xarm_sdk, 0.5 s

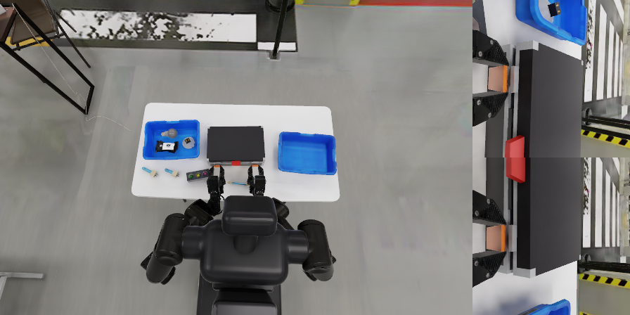R 385 -62 77, 88 6 -47, 7 -100 0, 34. L 372 147 78, 88 6 -48, 7 -100 1, 34. Camera 26 19 1330, 31 2 -95, 5 -100 0
right.set_servo_cartesian([385.0, -62.4, 77.4, -179.8, -61.8, 3.6])
right.set_gripper_position(276)
left.set_servo_cartesian([372.2, 147.1, 78.4, 179.4, -61.5, 4.4])
left.set_gripper_position(276)

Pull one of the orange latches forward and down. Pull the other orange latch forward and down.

right.set_servo_cartesian([367.7, -65.4, 62.5, -180.2, -81.9, 4.2])
right.set_gripper_position(209)
left.set_servo_cartesian([354.6, 144.8, 63.7, 178.2, -81.2, 5.4])
left.set_gripper_position(214)
